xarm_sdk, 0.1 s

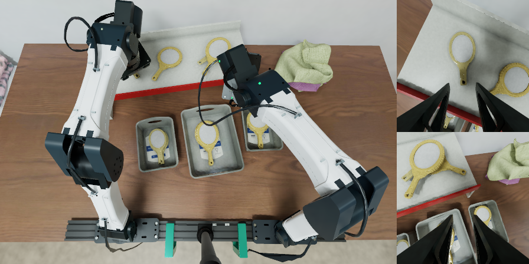R 415 -100 218, 58 -15 -80, -20 -98 4, 37. L 483 238 216, 39 21 -90, 57 -82 5, 47. Camera 65 34 792, 34 -1 -94, 1 -100 1
right.set_servo_cartesian([415.0, -99.5, 218.0, 177.5, -36.4, -9.9])
right.set_gripper_position(339)
left.set_servo_cartesian([483.1, 238.2, 216.5, 176.6, -26.2, 36.2])
left.set_gripper_position(435)

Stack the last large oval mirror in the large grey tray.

right.set_servo_cartesian([466.4, -54.3, 255.1, 181.7, -49.8, -23.3])
right.set_gripper_position(286)
left.set_servo_cartesian([498.9, 245.0, 204.2, 177.7, -25.0, 37.2])
left.set_gripper_position(432)
